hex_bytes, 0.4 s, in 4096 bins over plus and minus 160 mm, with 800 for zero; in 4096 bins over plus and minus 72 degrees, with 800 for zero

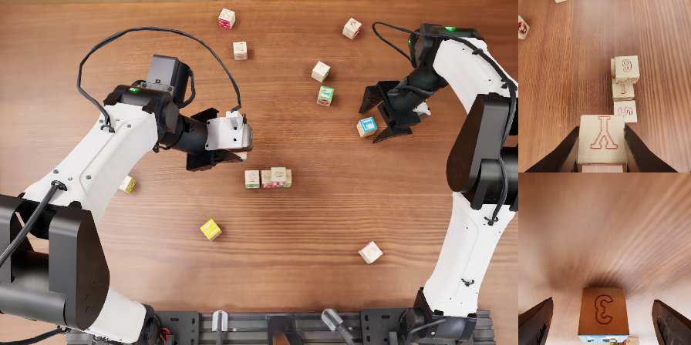R 236 767 353, -41 90 -15, 32 -1 -95, 73. L -51 674 256, 66 75 2, -3 5 -100, 30. Camera 787, -1 95 30, 100 1 0

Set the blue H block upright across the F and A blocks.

8008008008008008003916EC89F8FA8168CF7AAFFF
